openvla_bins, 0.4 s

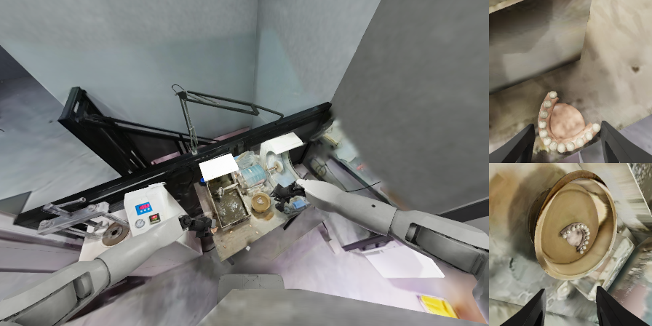R 171 203 857, -50 41 76, -77 -61 -18, 39. L -193 401 858, 56 50 66, 4 78 -62, 53. Base. Camera 935, 1 -63 -78

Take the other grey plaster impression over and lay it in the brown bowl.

128 128 128 128 128 128 114 129 128 129 128 129 128 10 128 128 128
